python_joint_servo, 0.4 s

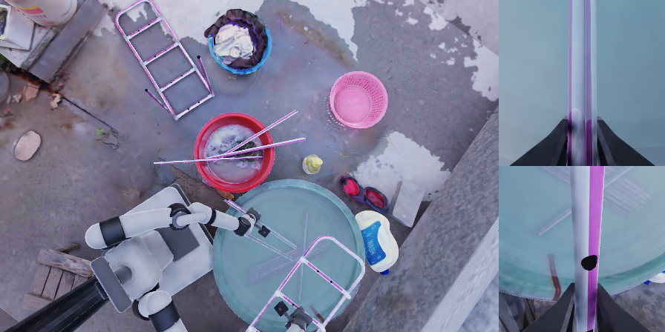R joints -52 84 -47 -70 -13 -42 -53, 411 -546 380, 29 1 -96, 91 31 28, 16. L joints -67 -22 -102 -39 70 46 -15, 445 -135 163, 11 -12 -99, -95 -31 -7, 21. Camera 523 29 1664, 3 4 -100, 83 -55 1
right.servo_j([-0.911, 1.471, -0.815, -1.227, -0.234, -0.735, -0.931])
right.gripper.move(0.016)
left.servo_j([-1.174, -0.391, -1.781, -0.678, 1.225, 0.796, -0.261])
left.gripper.move(0.021)

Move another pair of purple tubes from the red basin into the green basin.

right.gripper.move(0.000)
left.servo_j([-1.172, -0.397, -1.781, -0.678, 1.223, 0.792, -0.265])
left.gripper.move(0.034)
